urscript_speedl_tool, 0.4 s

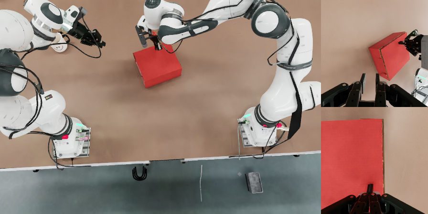R -36 1028 696, 2 100 4, -35 -3 93, 0. L -322 911 640, 62 78 -4, 78 -62 -6, 24. Camera 1139, -1 95 31, 100 1 0

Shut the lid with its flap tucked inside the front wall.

speedl(in_tool([-0.008, 0.011, -0.015, -0.05, -0.05, 0.00]), a=5) # right
rq_move(255) # right
speedl(in_tool([0.000, 0.000, 0.000, 0.00, 0.00, 0.00]), a=5) # left
rq_move(188) # left
